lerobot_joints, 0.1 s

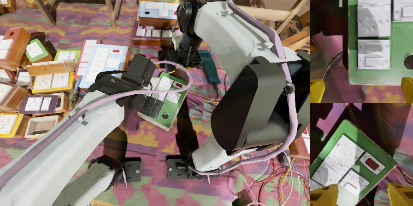R joints 6 103 93 -71 -1 -5, 366 -111 159, 15 3 -99, 19 -98 0, 56. L joints -27 70 49 -47 0 1, 240 26 121, 34 -18 -93, -48 -88 0, 85. Camera 40 8 564, 41 -4 -91, -5 -100 2
{"right_j1.pos": 5.6, "right_j2.pos": 103.3, "right_j3.pos": 92.5, "right_j4.pos": -70.5, "right_j5.pos": -1.0, "right_j6.pos": -5.5, "right_grip.pos": 59, "left_j1.pos": -27.0, "left_j2.pos": 69.8, "left_j3.pos": 49.2, "left_j4.pos": -46.9, "left_j5.pos": 0.4, "left_j6.pos": 1.4, "left_grip.pos": 90}

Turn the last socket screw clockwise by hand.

{"right_j1.pos": 5.5, "right_j2.pos": 103.3, "right_j3.pos": 92.9, "right_j4.pos": -70.5, "right_j5.pos": -0.8, "right_j6.pos": -5.3, "right_grip.pos": 60, "left_j1.pos": -25.4, "left_j2.pos": 67.0, "left_j3.pos": 51.5, "left_j4.pos": -50.4, "left_j5.pos": 1.7, "left_j6.pos": 3.7, "left_grip.pos": 91}
